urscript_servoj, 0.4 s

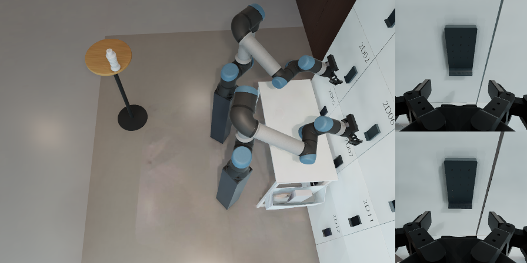R joints -102 -91 109 -158 -49 -29, -599 -76 430, -87 0 -50, 0 100 0, 85. L joints -327 -99 118 -168 -74 -9, -595 304 430, -87 0 -50, 1 100 0, 85. Camera 301 950 1838, -3 -45 -89, -100 7 0
servoj([-1.7867, -1.5845, 1.9100, -2.7535, -0.8590, -0.5135]) # right
rq_move(0) # right
servoj([-5.7048, -1.7205, 2.0614, -2.9371, -1.2911, -0.1644]) # left
rq_move(0) # left

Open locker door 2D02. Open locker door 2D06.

servoj([-1.7620, -1.5454, 1.8921, -2.7775, -0.8821, -0.4982]) # right
rq_move(51) # right
servoj([-5.6920, -1.6717, 2.0442, -2.9707, -1.3024, -0.1575]) # left
rq_move(51) # left
